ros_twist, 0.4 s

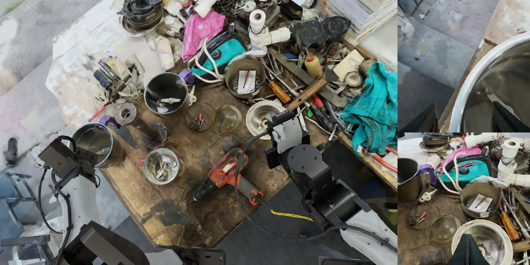R 352 13 271, 81 41 -42, 46 -89 0, 0. L 264 570 161, 23 55 -81, 94 -32 5, 45. Camera 165 67 937, 25 17 -95, 5 -99 -17

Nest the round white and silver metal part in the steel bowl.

right_twist: {linear: {x: -0.022, y: -0.075, z: 0.013}, angular: {x: -0.02, y: 0.05, z: -0.11}}
right_gripper: {position: 0.000}
left_twist: {linear: {x: -0.016, y: -0.078, z: 0.085}, angular: {x: 0.03, y: 0.01, z: -0.22}}
left_gripper: {position: 0.045}
